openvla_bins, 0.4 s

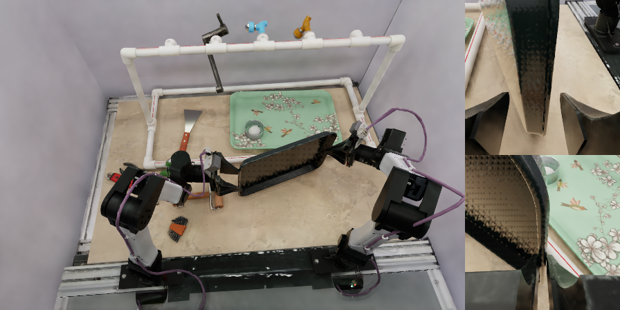R 336 -17 980, -81 -33 48, 55 -72 43, 8. L 19 80 928, 100 1 -3, -3 84 -54, 55. Camera 971, -2 -51 -86

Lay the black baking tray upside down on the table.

128 128 128 128 128 128 0 128 128 128 128 128 128 154
